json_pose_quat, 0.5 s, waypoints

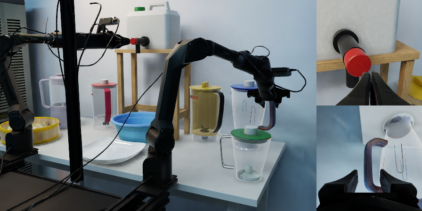R 425 -539 201, 76 -3 -65, -1 100 -5, 40. L 311 17 436, 94 -34 0, -34 -94 0, 0. Camera -817 -725 421, 87 46 -18, 47 -88 -1
{"right": {"position": [0.425, -0.539, 0.201], "rotation": [0.420, -0.016, 0.907, -0.022], "gripper": 0.040}, "left": {"position": [0.311, 0.017, 0.436], "rotation": [0.121, 0.697, -0.122, 0.697], "gripper": 0.000}}

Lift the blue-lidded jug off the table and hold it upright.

{"right": {"position": [0.429, -0.543, 0.201], "rotation": [0.424, -0.013, 0.905, -0.025], "gripper": 0.041}, "left": {"rotation": [0.122, 0.697, -0.122, 0.696]}}
